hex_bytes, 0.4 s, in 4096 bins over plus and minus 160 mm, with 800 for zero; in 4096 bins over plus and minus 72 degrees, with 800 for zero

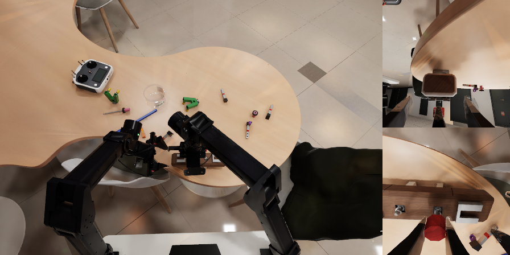R -1 779 300, -2 100 0, -100 -2 0, 22. L -99 804 299, 71 71 1, 0 0 100, 65. Camera 877, -1 88 48, 100 1 0

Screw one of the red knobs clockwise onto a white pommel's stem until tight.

8017FE805800800800DC77E77F894A7FE8007FF40C
